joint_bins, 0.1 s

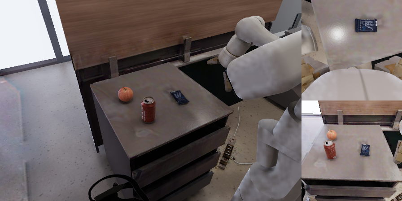R joints -15 5 28 68 3 90 -61, 438 -206 176, 28 19 -94, 94 -27 22, 169. Camera -55 486 676, 65 -43 -63, -55 -84 0

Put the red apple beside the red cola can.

133 129 129 124 126 129 135 255
